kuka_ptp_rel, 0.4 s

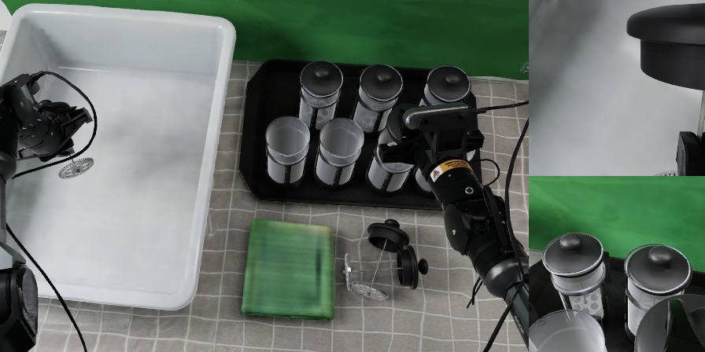R joints 14 95 -65 4 -2 -2, 489 -163 226, 89 23 -40, 25 -97 -1, 26. L joints 14 112 -97 -8 65 -17, 444 382 129, 26 -5 -96, 52 -83 19, 4. Camera 14 21 1014, 42 3 -91, 8 -100 0

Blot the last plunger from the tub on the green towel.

R: PTP_REL {A1 -0.22, A2 0.86, A3 1.33, A4 -5.23, A5 -2.20, A6 5.15}
R: GRIP(0.0)
L: GRIP(0.0)
